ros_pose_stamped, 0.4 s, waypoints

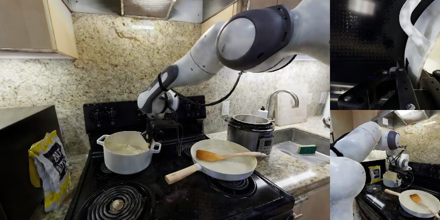R 752 145 41, 6 16 -98, -9 98 16, 9. Camera 99 379 424, 87 -43 -25, -45 -89 -2
pose: {position: {x: 0.7521, y: 0.1452, z: 0.0406}, orientation: {x: -0.043, y: 0.995, z: 0.081, w: 0.035}}
gripper: {position: 0.0087}

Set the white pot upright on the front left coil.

pose: {position: {x: 0.7521, y: 0.1452, z: 0.0606}, orientation: {x: -0.042, y: 0.995, z: 0.082, w: 0.033}}
gripper: {position: 0.0000}
